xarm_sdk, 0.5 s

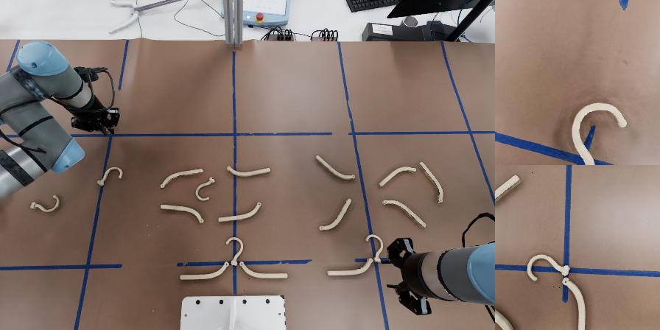R 167 -355 156, -1 0 -100, -100 -3 1, 45. L 602 379 41, 0 0 -100, 24 -97 0, 17. Camera 190 -22 798, 36 -3 -93, -3 -100 2
right.set_servo_cartesian([166.8, -355.2, 155.9, 179.7, 0.0, -88.5])
right.set_gripper_position(441)
left.set_servo_cartesian([601.9, 379.5, 41.4, -179.8, 0.2, 14.1])
left.set_gripper_position(167)

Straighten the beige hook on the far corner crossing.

right.set_servo_cartesian([166.8, -355.3, 155.8, 179.7, -0.1, -88.6])
right.set_gripper_position(440)
left.set_servo_cartesian([604.1, 389.4, 44.7, -179.8, 0.1, 14.3])
left.set_gripper_position(4)
